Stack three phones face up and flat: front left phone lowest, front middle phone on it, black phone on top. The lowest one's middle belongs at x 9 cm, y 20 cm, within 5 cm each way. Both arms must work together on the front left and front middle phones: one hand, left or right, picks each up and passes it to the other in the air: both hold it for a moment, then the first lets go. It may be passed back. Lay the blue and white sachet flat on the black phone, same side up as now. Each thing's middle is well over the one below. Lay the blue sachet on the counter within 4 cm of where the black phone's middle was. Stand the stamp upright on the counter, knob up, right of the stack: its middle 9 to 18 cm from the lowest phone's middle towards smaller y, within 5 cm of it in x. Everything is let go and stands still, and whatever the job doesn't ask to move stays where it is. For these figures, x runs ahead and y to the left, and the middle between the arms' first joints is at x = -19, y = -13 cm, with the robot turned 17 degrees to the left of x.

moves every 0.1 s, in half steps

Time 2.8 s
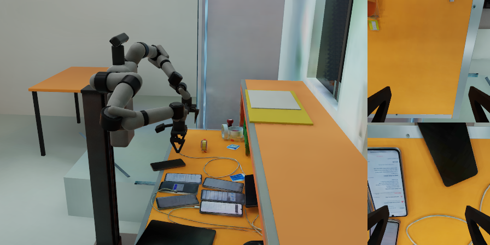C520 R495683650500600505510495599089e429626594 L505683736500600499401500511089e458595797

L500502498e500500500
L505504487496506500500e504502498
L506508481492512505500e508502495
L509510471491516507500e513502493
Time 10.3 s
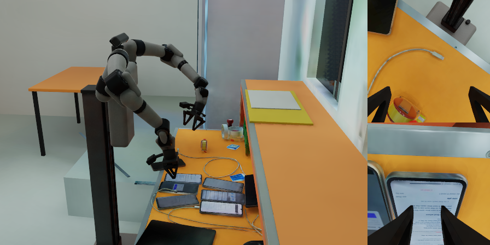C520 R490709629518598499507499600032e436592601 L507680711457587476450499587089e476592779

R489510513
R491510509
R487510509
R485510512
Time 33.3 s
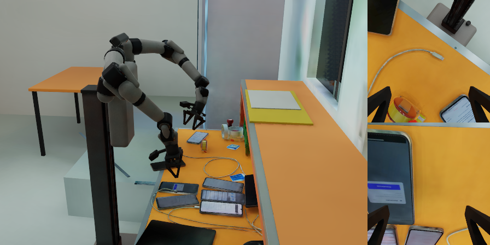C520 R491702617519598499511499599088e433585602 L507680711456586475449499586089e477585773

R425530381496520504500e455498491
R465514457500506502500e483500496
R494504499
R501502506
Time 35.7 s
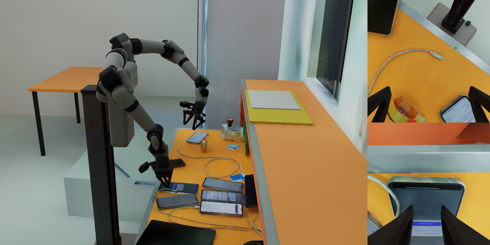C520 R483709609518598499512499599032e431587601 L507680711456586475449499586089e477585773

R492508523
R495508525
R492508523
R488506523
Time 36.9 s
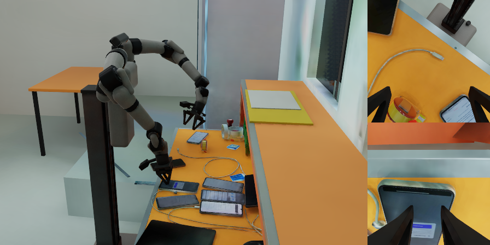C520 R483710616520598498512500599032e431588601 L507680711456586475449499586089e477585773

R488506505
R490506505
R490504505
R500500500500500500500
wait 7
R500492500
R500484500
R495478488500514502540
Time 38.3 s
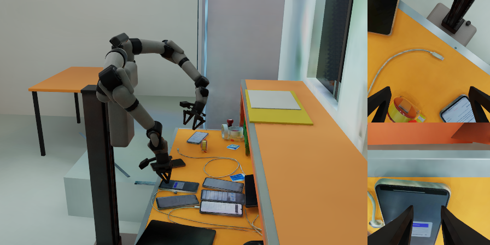C520 R483709617519598499513498599038e430587601 L507680711456586475449499586089e477585773

R493476471498528504540
R495488472496520502540
R505498487498506498526
R506500495498500498514
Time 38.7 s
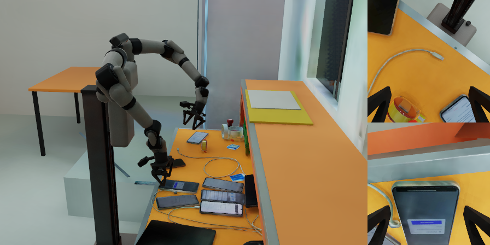C520 R481707614517598497523499597085e428586601 L507680711456586475449499586089e477585773

R504504498498500500505
R504508500
R502506498
R503502494
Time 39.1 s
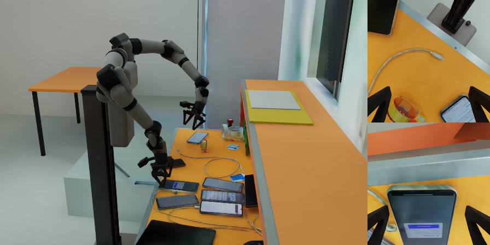C520 R481708615517599497522499597089e429586600 L507680711456586475449499586089e477585773

R505498493
R505498493
R503498494
R506498495
R504498496
hold
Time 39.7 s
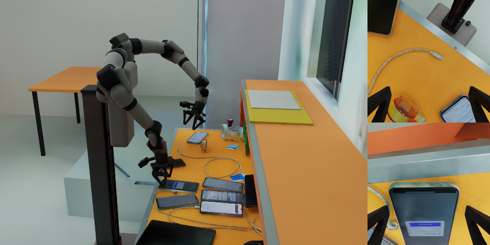C520 R481708614517598496523500597089e429586600 L507680711456586475449499586089e477585773

hold
hold
R498502496500496500500
R497504494500494500500
R498504496
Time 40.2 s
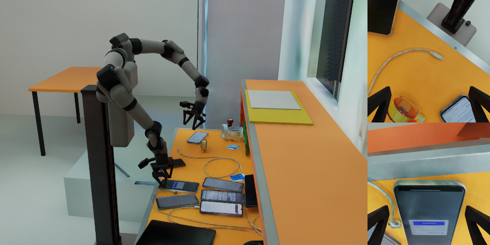C520 R482708613518598495522501598089e429586600 L507680711456586475449499586089e477585773

R496508502
R494512505
R494512505
R499510506
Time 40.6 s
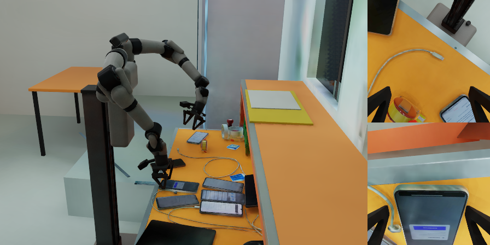C520 R481710613517598496521500598089e430587600 L507680711456586475449499586089e477585773

R500500500
R500500500
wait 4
R498498504
R501496506
R501496508
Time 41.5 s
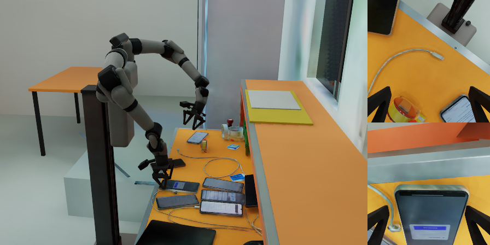C520 R482710613517598496521500598089e430587600 L507680711456586475449499586089e477585773

R501498508
R501502506
R500506504
R502506502
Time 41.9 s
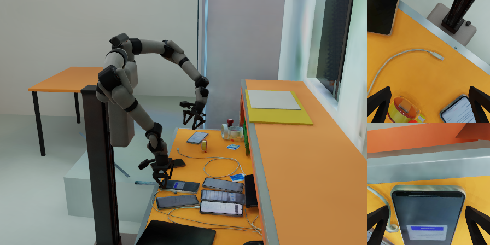C520 R482710614517598497520500598089e430587600 L507680711456586475449499586089e477585773

R500508504
R502510500
R502508500
R502504502
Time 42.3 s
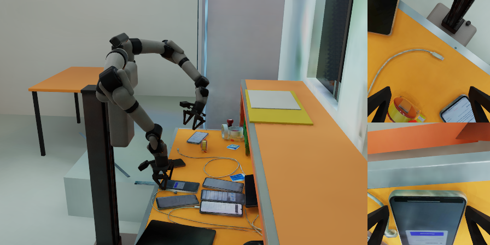C520 R481711614517599497520500598089e431588600 L507680711456586475449499586089e477585773

hold
hold
hold
R502500502500502498460
R502500502500502498460
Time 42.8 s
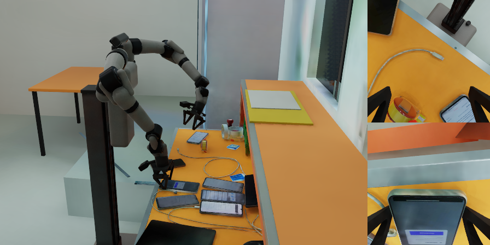C520 R482711614517598497521500598081e431588600 L507680711456586475449499586089e477585773

R500502498498500500460
R498502498498500500460
R498500498498500500460
hold
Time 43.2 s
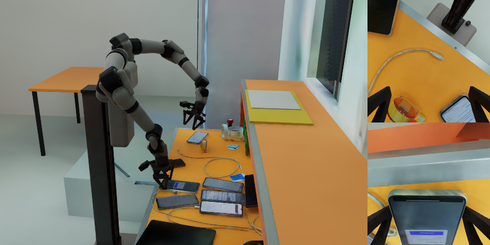C520 R482711614518598496521500598081e431588600 L507680711456586475449499586089e477585773

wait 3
R498490498
R498480498
R496452502
R496428498
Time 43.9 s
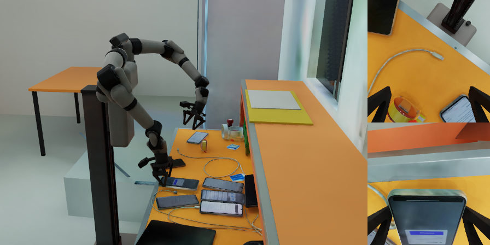C520 R481708614517598496520501598081e429586601 L507680711456586475449499586089e477585773

R502446496
R505476491
R500496498
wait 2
R507498511500498500490e506500501
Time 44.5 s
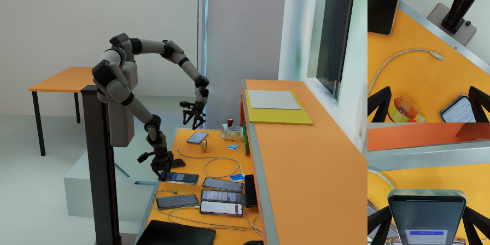C520 R481702614518598496520501598081e426583601 L507680711456586475449499586089e477585773

R529496547502490500490e526506503
R557490599502478500490e555512506
R577480657504466500490e582518513
R577470699506456497490e599520526
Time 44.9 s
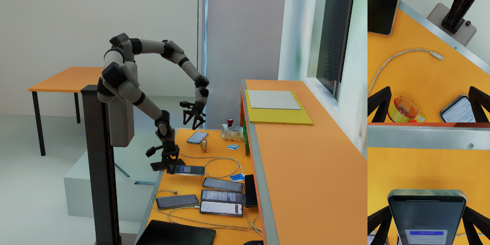C520 R491700635517599499505500600081e436585603 L507680711456586475449499586089e477585773

R555464719506450499490e609520539
R526458727504446502490e610518551
R504448723502446498490e603516561
R481446701500448496490e592512567
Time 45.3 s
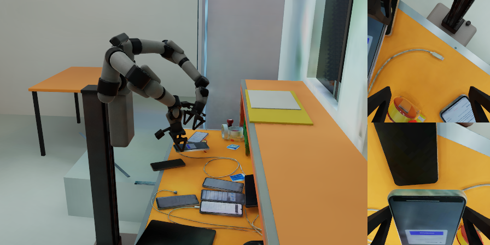C520 R496693673516599505475499597081e455589611 L507680711456586475449499586089e477585773

R463452667500454498490e573508565
R463462623500464498490e554506553
R476474575500476498490e532502535
R491488529500490498490e512498515
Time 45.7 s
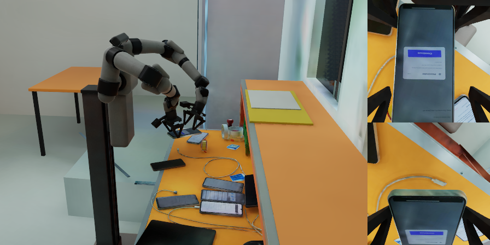C520 R489686699515598509451499587081e466590622 L507680711456586475449499586089e477585773

R501494506
R504496500
R502496500
R502496500
R502496500
hold
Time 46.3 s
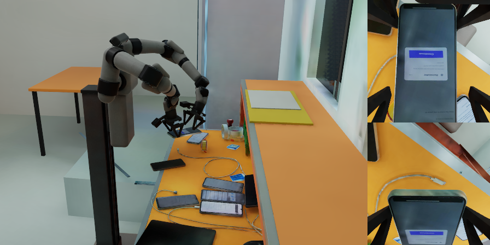C520 R489685700515598509450500587081e467590622 L507680711456586475450499586089e477585773

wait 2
L502504498500502500500
L502510496
L504512496502504498500
L504514498
L504514498500504500500
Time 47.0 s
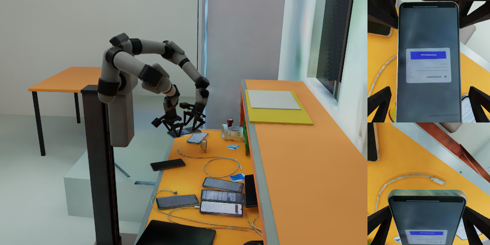C520 R489685700515598509450500587081e467590622 L507681710456587477452499588089e478586772

L504512498
L504506500
hold
L502502502
L502502504
L502502504
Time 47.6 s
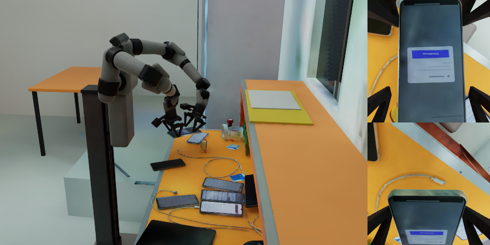C520 R489685700516598509450500587081e467590622 L507682709456586476452500588089e479587771

hold
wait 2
L500502502
L500504502
hold
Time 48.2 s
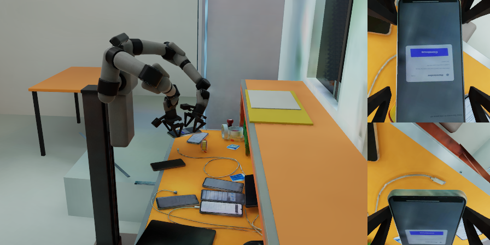C520 R489685700516598509450500587081e467590622 L507683710456587477452499588089e479588772

hold
L500506498
L500510498
L500508500
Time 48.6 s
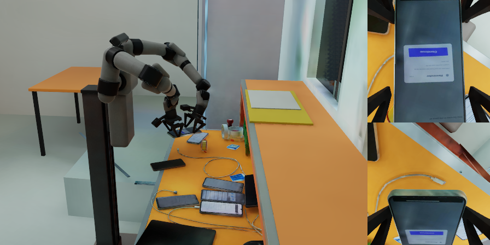C520 R489685700516598509450500587081e467590622 L507684710455587477453499588089e480588771

L500508498
L500510498
L500510498
L502506500
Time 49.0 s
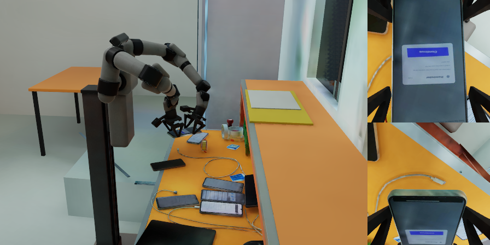C520 R489685700516598509450500587081e467590622 L507685710455587477453499588089e480589771

L502502500
hold
hold
hold
L500500498500500500460
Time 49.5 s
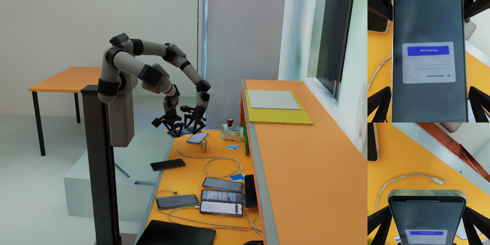C520 R489685700516598509450500587081e467590622 L507685710456587477453499588087e480589771

L500500498500500500460
L500500500500500500460
L500500500500500500460
L500500500500500500460
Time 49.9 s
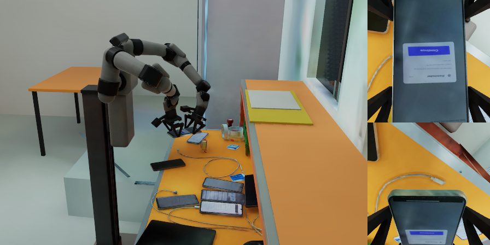C520 R489685700516598509450500587081e467590622 L507685710456587477453499588084e480589771

hold
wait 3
R500500500500500500514
R500500500500500500510
R500500500500500500509
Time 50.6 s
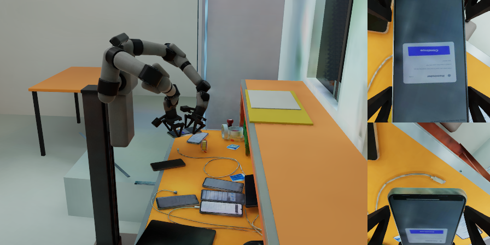C520 R489685700516598509450500587086e467590622 L507685710456587477453499588084e480589771

hold
hold
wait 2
R494474497
R491446495
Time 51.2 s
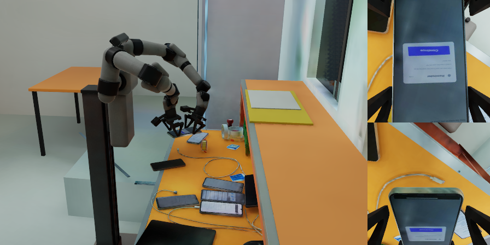C520 R488682700515598510451499587089e465588621 L507685710456587477453499588084e480589771

R489436491500500500495
R486444485500500498495
R487470487498500500495
R495490494498500500495
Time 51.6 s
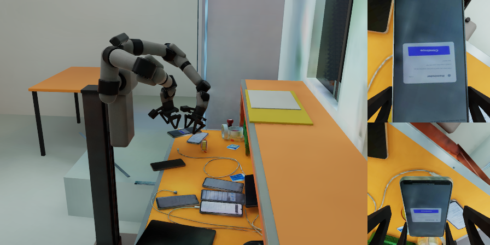C520 R485673698515598510451499587083e461581619 L507685710456587477453499588084e480589771

R502500498500500500495
R502500500500500500495
R500500500500498500495
R500500500500498500495
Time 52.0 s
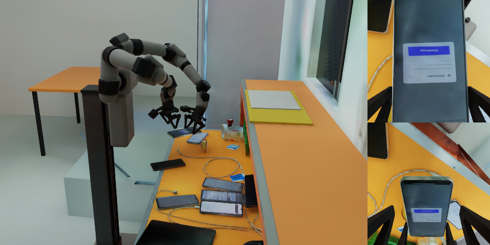C520 R485673698515598509450500587075e461581619 L507685710456587477453499588084e480589771

R500500500500500500495
R502500500500500500495
R502500500500500500495
R500500500500500500495
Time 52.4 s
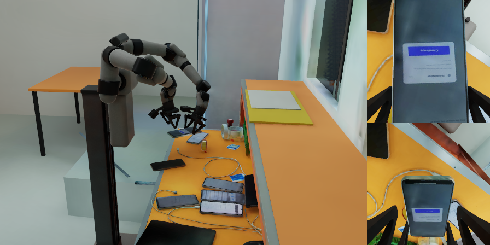C520 R486673698516598509451500587068e461581619 L507685710456587477453499588084e480589771

R498500500500500500495
R498500500500500500495
hold
hold
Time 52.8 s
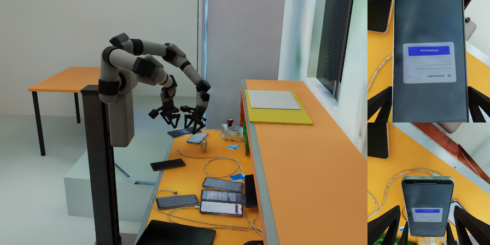C520 R486673698516598509451500587062e461581619 L507685710456587477453499588084e480590772

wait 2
L514510519498488500490e497506508
L552538575496458502490e487524532
L583572656496424504490e476544555
L585594732500406504490e463552568
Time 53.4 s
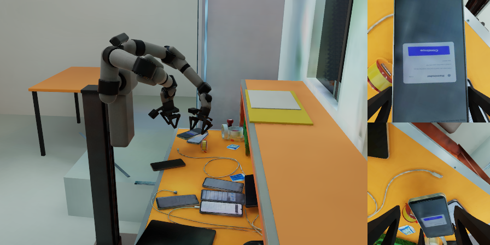C520 R486673698516598509451500587062e461581619 L520695729466586461426501567084e477595777

L552588744506414501490e460544561
L518558673506442501490e470530541
L501520568500476500490e486512518
L509494491494496499490
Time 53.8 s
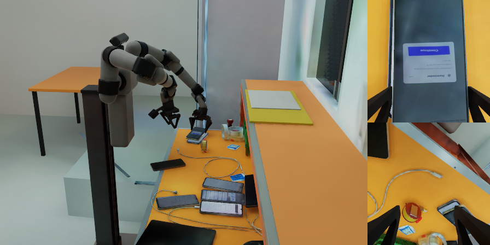C520 R486673698516598509451500587062e461581619 L522706761480587456407497537084e472600785

L510490481
L505494491
L506494495
L506494495
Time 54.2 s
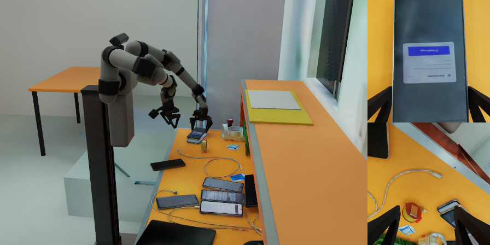C520 R486673698516598509451500587062e461581619 L523705759480587455407498538084e472601785

L504494496
L502496498
hold
hold
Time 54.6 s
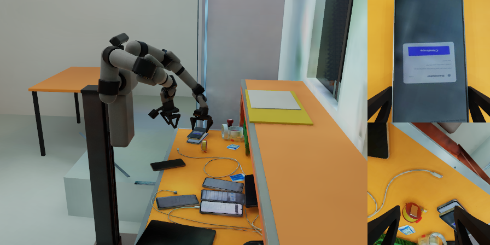C520 R486673698516598509451500587062e461581619 L524705759480587455407499537084e472600785

hold
L500504500
L500510500
L498512500
L498514500
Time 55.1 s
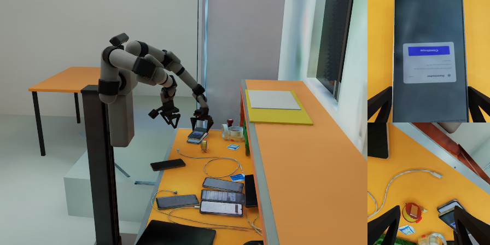C520 R486673698516598509451500587062e461581619 L524705758481587454407499538084e473601784

L496516502
L498514502
L498514502
L500514502
